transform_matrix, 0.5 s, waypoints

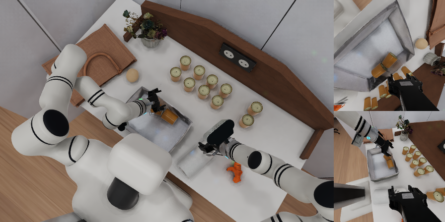R 288 -92 176, 11 43 -89, 97 -25 0, 59. L 328 163 110, 60 -7 -80, 55 76 34, 59. Camera 76 -66 1118, 22 17 -96, 59 -81 -1
right matrix: 0.229 0.967 0.110 0.288 0.865 -0.254 0.434 -0.092 0.447 -0.004 -0.894 0.176; gripper: 0.059
left matrix: -0.582 0.548 0.600 0.328 0.644 0.762 -0.072 0.163 -0.497 0.345 -0.797 0.110; gripper: 0.059

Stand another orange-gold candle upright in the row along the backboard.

right matrix: 0.229 0.967 0.110 0.288 0.865 -0.253 0.434 -0.092 0.447 -0.004 -0.894 0.176; gripper: 0.060
left matrix: -0.220 0.826 0.519 0.265 0.966 0.259 -0.004 0.180 -0.138 0.501 -0.855 0.087; gripper: 0.060
